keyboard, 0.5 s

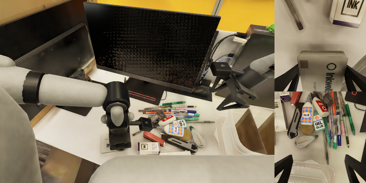R 272 346 302, -43 90 5, 12 0 99, 79. L -62 491 222, -4 100 -2, 15 -2 -99, 69. Base. Camera 538, 0 72 69, 100 0 0

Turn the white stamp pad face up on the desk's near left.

L> a3 f21 w5 i1 x6
